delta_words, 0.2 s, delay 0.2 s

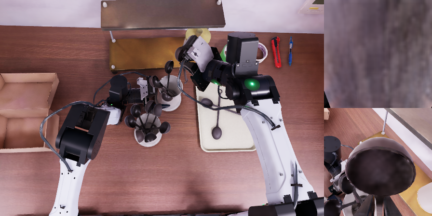R 96 585 311, -63 59 51, 57 -11 82, 11. L 58 815 300, 99 6 9, 9 0 -100, 84. Camera 864, 5 96 29, 100 -5 0

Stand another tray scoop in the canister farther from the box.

R left 38 down 45 tipnear 4 ccw 3 tipleft 8 close 11 L close 14
